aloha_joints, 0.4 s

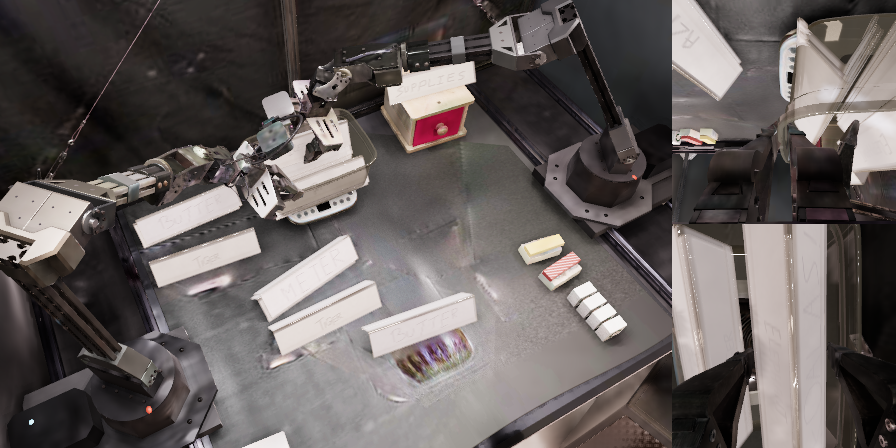R joints -31 35 -23 -1 54 -29, 313 46 103, 20 35 -91, 98 -4 20, 62. L joints 44 0 40 -64 33 95, 202 106 119, -5 -71 -70, 100 -7 -1, 3. Camera -388 331 928, 50 -26 -82, -46 -89 0
[0.769, -0.005, 0.691, -1.115, 0.572, 1.663, 0.05, -0.535, 0.618, -0.407, -0.018, 0.938, -0.513, 0.96]

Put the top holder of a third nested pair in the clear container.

[0.769, -0.005, 0.691, -1.115, 0.572, 1.663, 0.00, -0.540, 0.638, -0.382, -0.012, 0.919, -0.510, 0.33]
